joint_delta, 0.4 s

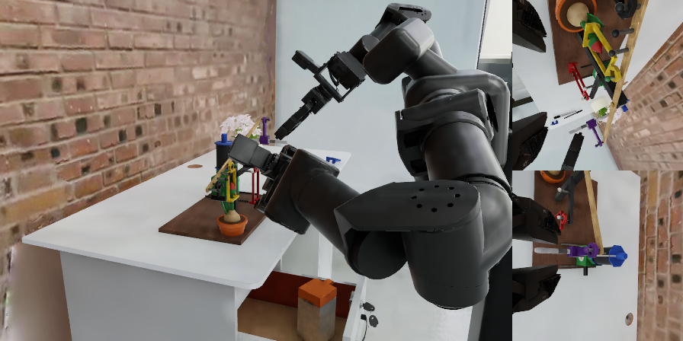R joints 13 -125 -39 -152 -164 -4 -62, 393 -145 210, 70 3 -71, 3 -100 -1, 31. L joints 14 73 5 -144 131 20 16, 355 65 136, 48 -81 -34, -28 -51 81, 82. Camera 55 958 423, 34 -90 -27, -94 -35 0

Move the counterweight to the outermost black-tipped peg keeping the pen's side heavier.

R500500500500500500500501 L546624616483562452685500
